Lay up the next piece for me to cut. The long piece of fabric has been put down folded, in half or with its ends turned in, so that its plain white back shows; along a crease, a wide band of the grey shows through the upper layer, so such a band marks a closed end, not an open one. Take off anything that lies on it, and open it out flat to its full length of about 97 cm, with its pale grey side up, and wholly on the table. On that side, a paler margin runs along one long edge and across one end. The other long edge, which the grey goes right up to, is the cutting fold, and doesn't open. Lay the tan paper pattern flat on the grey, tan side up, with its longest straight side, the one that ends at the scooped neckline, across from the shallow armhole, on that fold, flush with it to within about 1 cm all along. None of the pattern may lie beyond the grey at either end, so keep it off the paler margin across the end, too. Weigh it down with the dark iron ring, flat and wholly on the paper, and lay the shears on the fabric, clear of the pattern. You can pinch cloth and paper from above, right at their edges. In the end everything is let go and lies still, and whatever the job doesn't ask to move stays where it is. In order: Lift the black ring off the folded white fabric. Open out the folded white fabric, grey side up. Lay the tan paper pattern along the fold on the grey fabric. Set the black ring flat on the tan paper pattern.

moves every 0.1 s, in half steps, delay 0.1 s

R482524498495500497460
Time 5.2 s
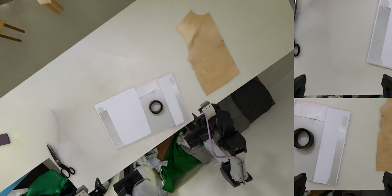C601 R594718202473590536581501558090 L449718103476589538581497558090

R465548496490500493460
R450568496485502490469
R445576497483504489488
R444574501486506488493
R447572501488508489500
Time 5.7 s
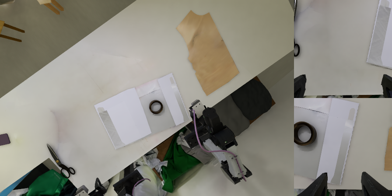C601 R587728201478594527580501560039 L449718103476589538581497558090

R447570501489508491500
R447572501488508489500
R447572501488508489500
R446572498488508489500
R447574496486508488500
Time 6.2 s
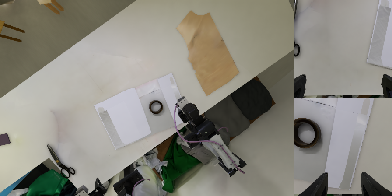C601 R576743200485597518581501559038 L449718103476589538581497558090

R448574494486506488500
R448574494486506488500
R447572493486506488500
R448564494487506491500
R461542498492504494500
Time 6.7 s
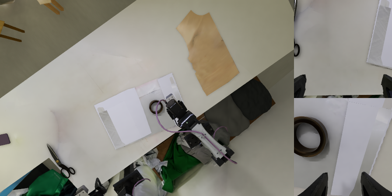C601 R565759198495600507582500558038 L449718103476589538581497558090

R464528500495504497500
R468522498495504497500
R466524497495502497500
R473526494493502496500
R478522493493502496500
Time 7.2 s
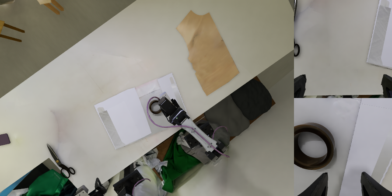C601 R559767199498600504583500556038 L449718103476589538581497558090

R480514494495502497500
R483512493
R483512493495500497500
R484514492495500497500
R484514492493500496500
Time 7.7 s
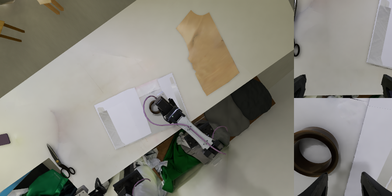C601 R556770199499600502583499556038 L449718103476589538581497558090

R489510491495500497500
R491504492
R497500491
R497500491
R497500491
R497500491
R496500492
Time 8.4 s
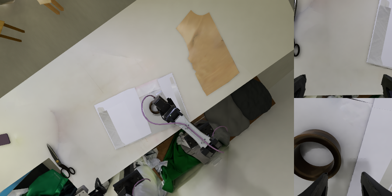C601 R555772199500600502583499556038 L449718103476589538581497558090

R500500493
R502502494
R503502495
R502500497
hold
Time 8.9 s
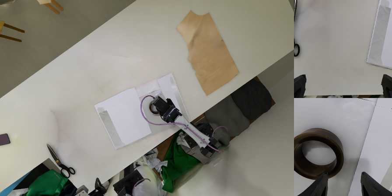C601 R555772198501600500583499556038 L449718103476589538581497558090

hold
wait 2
R496524492
R493542486
R492548483
R498554489
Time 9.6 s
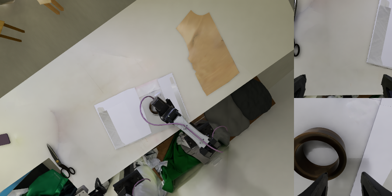C601 R554774196501600500583499556038 L449718103476589538581497558090

R498550499
R501544503
R501534503
R501530503
R502528501
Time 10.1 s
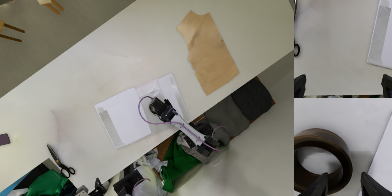C601 R553781195501600500583499556038 L449718103476589538581497558090

R504530501
R506532499
R506532499
R506530499
R506524499
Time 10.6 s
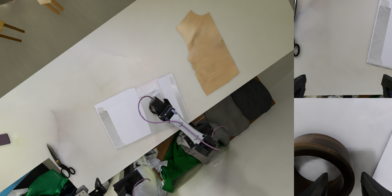C601 R553784196501600500583499556038 L449718103476589538581497558090

R506518499
R506514499
R507512497
R507510497
R504506501
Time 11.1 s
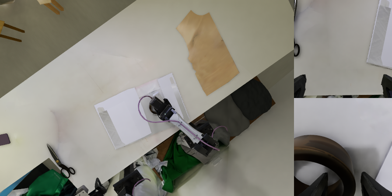C601 R553786195501600500583499556038 L449718103476589538581497558090

hold
hold
hold
hold
hold
R503500499498500499462
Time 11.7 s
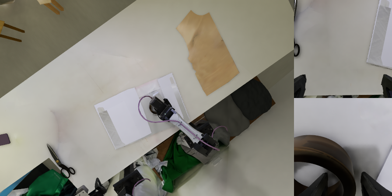C601 R553787195501600500583499556038 L449718103476589538581497558090

R501500498498500499462
R499500497497500501484
R502500497497500501486
R501498496497500501486
R501500496497500501486
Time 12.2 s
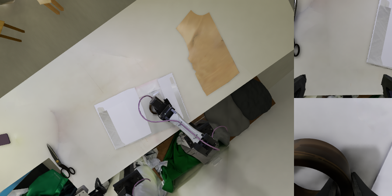C601 R553787196501600501583499556015 L449718103476589538581497558090

R501500496
R501500496
R499500494
R501500496
R501500496
hold
R501500496
R501500496
R501500496
R501500496
R501500496
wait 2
R499450494
R499400494
R490390472
R468386462508498506490
R450392450516498513490
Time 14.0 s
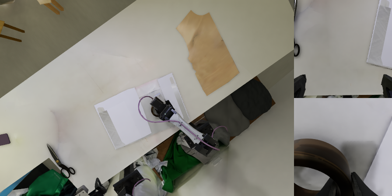C601 R556782191507599493583498555015 L449718103476589538581497558090

R453402466516498516490
R450414467518502517490
R448426466519506518490
R445434456519506518490
R448436463519504518490
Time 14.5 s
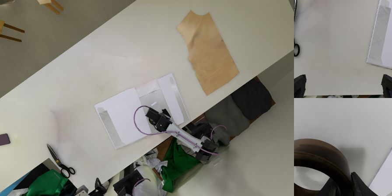C601 R551777178510599492582497557015 L449718103476589538581497558090

R450438457518504519490
R449440454518506519490
R446440447518506519490
R450442457516504520490
R448442456516504520490
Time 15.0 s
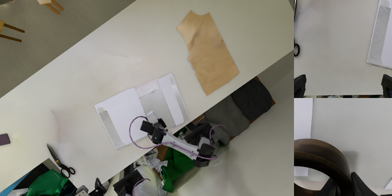C601 R545777163510599493582495558015 L449718103476589538581497558090

R445442453514506522490
R437442446516506523490
R438442456516504523490
R432444454515504524490
R430450453513506523490
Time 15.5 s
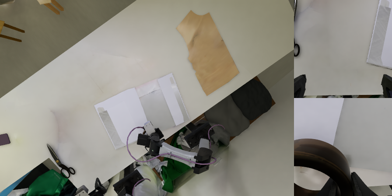C601 R541775149510599495581495558015 L449718103476589538581497558090

R428454445513506521490
R435460454511504519490
R435460450511504519490
R435458447511506519490
R428456438510506521490
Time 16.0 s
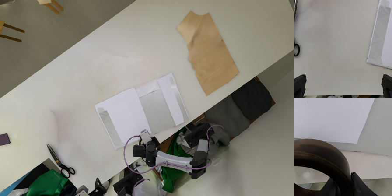C601 R535775136511599496582494557015 L449718103476589538581497558090

R432456447511504524490
R436470448509504523490
R437482451510504521490
R435488457510504521490
R439500469509504523490
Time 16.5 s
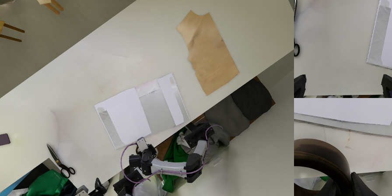C601 R530778123512599497582492557015 L449718103476589538581497558090

R444502487507502526490
R445500499507504529490
R448494506508502527490
R451494508508502524490
R451494508508500524490
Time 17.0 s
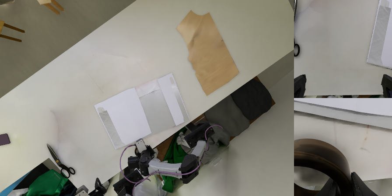C601 R529784119512599497582492556015 L449718103476589538581497558090

R452492507508500524490
R454492508508500524490
R456494509509500523490
R460498509508500520490
R466502511509500518490
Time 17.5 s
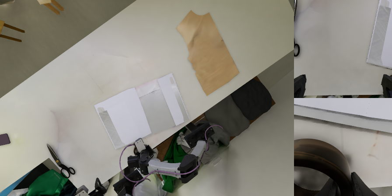C601 R527787119509600497583495556015 L449718103476589538581497558090

R469504511509500518490
R471502512509500516490
R473502511510500514490
R473500511510500514490
R475500512510500514490
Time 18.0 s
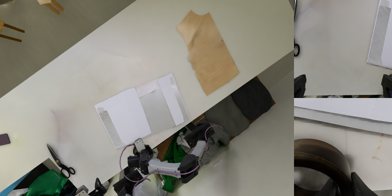C601 R526787119506600496583497556015 L449718103476589538581497558090

R475500512510500514490
R475500512508500513490
R479500510509500511490
R483498508506500509490
R487496506506500506490
R491496503
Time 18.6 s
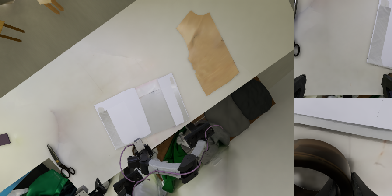C601 R525788120503600499583498556015 L449718103476589538581497558090

R493496503
R493496503
R493496503
R493496500
R494496501
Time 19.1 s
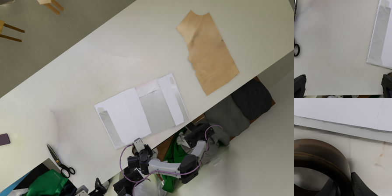C601 R524788120503600500583498556015 L449718103476589538581497558090

R494496501
R494496501
R494496501
R494496501
R494496501
R496496499
R494496498499500502522 L500500500500500500460
R496496499499500502522 L500500500500500500460
R496496499499500502518 L500500500500500500460
R509500501 L500500500500500500475
R516502501500500493500 L500500500500500500485
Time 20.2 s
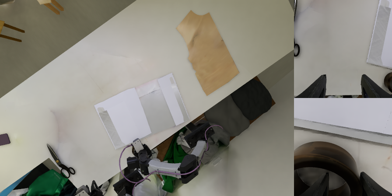C601 R521787120498600500583501556036 L449718103476589538581497558035

R516502501500500493500
R514502500502500494500
R513502502
R509502501
R508478506 L518514519501502498500
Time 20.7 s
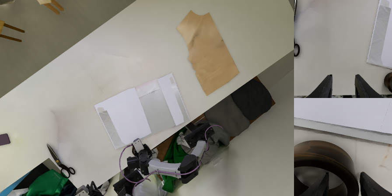C601 R522787120500600500583500556036 L449718103476589538581497558026

R507456507 L535528541
R506432509 L550538558503504499500
R499438504 L530522542
R508442520500502507500 L523516542508494503500
R518452534502502508500 L526518548508494503500
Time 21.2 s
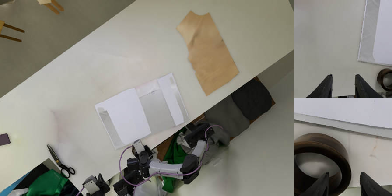C601 R524781120502600501583498556036 L457724110481591538585496552026

R528458548503504507500 L539530560508498503500
R521470538 L528520545506496502500
R521480540504500505500 L522520546509494501500
R527490547504500505500 L525522553509494501500
R536492558506500506500 L537536563507496500500
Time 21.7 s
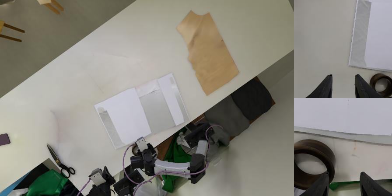C601 R528775128499600502585500553036 L465729119482590540586494551026

R518488545503500509500 L527528549
R512488547504498512500 L522530550504494501500
R514492548504498512500 L525530555506494502500
R524498557504500512500 L539538564506498502500
R514494543504500512500 L527530549
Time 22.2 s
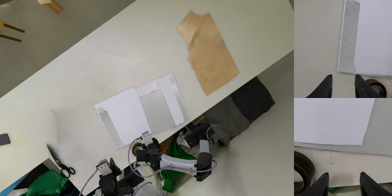C601 R535774138499600503587500550036 L474735128484589542587493548026

R511494545506498513500 L524528550504496501500
R511494548506498513500 L527528557507496500500
R522498558506498513500 L542538567506498502500
R513496545504498512500 L532532550
R511494548506498513500 L529532550504496501500
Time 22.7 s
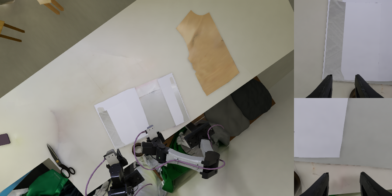C601 R541774148495600505588502547036 L482742138487589544589491545026

R513496549506498513500 L528530555507496500500
R523498559506498513500 L540538565507498500500
R515496546505498511500 L530530552504498501500
R512496547505498511500 L529528553507496500500
R513498549506498513500 L532526557509496501500
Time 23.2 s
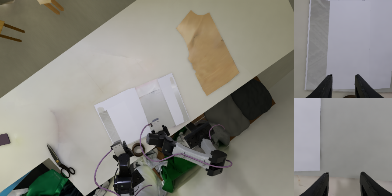C601 R546774158492599507590504544036 L490749147489589544589490544026

R523500556506498513500 L544532570509500501500
R516498544505498511500 L533522555507500500500
R510496543506496513500 L531518562510498499500
R512498547506496513500 L533512565512498501500
R522498558506496513500 L546520579512500501500
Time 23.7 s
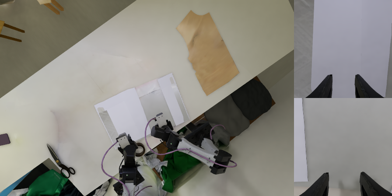C601 R552774167489599510591506542036 L497757154490589544590489542026

R512496544504496512500 L537516560510500499500
R508496542504494512500 L533518558510498499500
R510498543503494514500 L535518562512498501500
R519500554504496515500 L547524577512500501500
R513498542504498512500 L538520559509500501500
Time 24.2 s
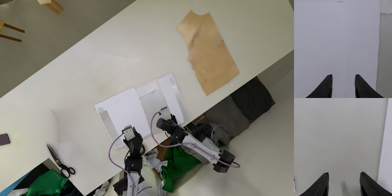C601 R558774178486598512592508539036 L506763165492588547591487539026

R507496540506494513500 L536522558509498501500
R508496546504494515500 L535520562510498499500
R512498551504496515500 L545524573510500499500
R512496544506496513500 L536522558507500500500
R504496534506494513500 L531520547507498500500
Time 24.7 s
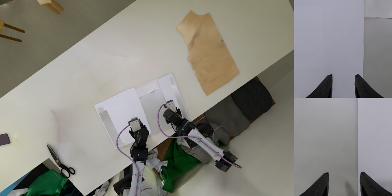C601 R564774188484598514593510535036 L514769175494587549592485537026

R499496526506492513500 L524514543507498500500
R498496528504494512500 L525512545509498501500
R501496527504494512500 L524514540506498502500
R497496522504494512500 L519514532
R493496517504494512500 L514510529
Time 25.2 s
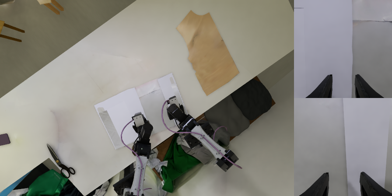C601 R567774193481597515593512536036 L519773181495586551592484535026

R492498516505494511500 L512510525504498501500
R493498514503494509500 L511510524
R493498514503496509500 L512512522
R494498516503496509500 L515512524
R491498511503496509500 L513510521
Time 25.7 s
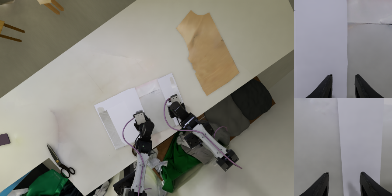C601 R568774196480597516593513536036 L521774183496586551592484535026

R488498507503494509500 L509508516
R487500506503494509500 L504504512
R488500504502494508500 L504504512
R488500504502496508500 L504504512
R488500504502496508500 L504502512
